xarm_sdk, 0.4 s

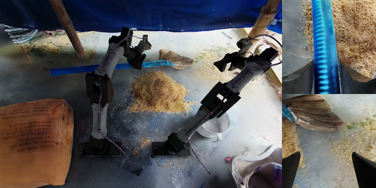R 413 -475 278, 86 42 -28, 43 -90 -1, 87. L 449 -14 200, 24 -61 -75, -91 -42 5, 39. Camera -174 -16 867, 53 -1 -85, -1 -100 1
right.set_servo_cartesian([412.7, -474.9, 278.4, -177.7, -73.5, 23.6])
right.set_gripper_position(850)
left.set_servo_cartesian([448.9, -13.7, 200.0, 175.9, -41.1, -62.5])
left.set_gripper_position(377)

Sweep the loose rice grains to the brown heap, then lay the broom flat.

right.set_servo_cartesian([412.8, -474.7, 278.7, -177.8, -73.7, 23.8])
left.set_servo_cartesian([441.9, -19.2, 171.8, 169.2, -40.2, -60.1])
left.set_gripper_position(0)
